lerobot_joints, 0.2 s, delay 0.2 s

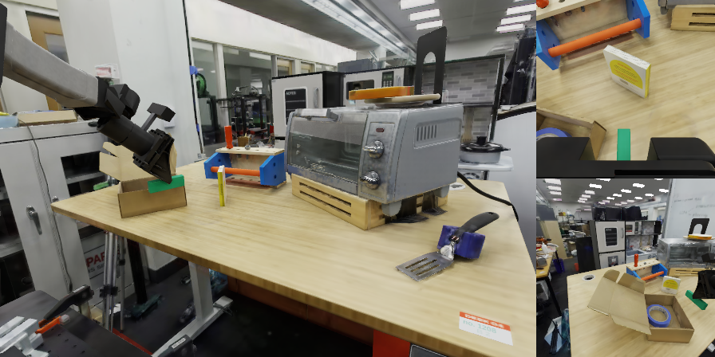R joints 26 106 84 -27 28 38, 448 157 106, 73 -16 -67, -33 -94 -13, 12. Camera -23 -444 289, 82 51 -27, 51 -86 -6
{"j1.pos": 26.0, "j2.pos": 105.6, "j3.pos": 84.2, "j4.pos": -27.3, "j5.pos": 27.7, "j6.pos": 37.9, "grip.pos": 17}

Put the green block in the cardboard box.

{"j1.pos": 32.1, "j2.pos": 113.2, "j3.pos": 106.3, "j4.pos": -37.5, "j5.pos": 25.6, "j6.pos": 28.3, "grip.pos": 0}
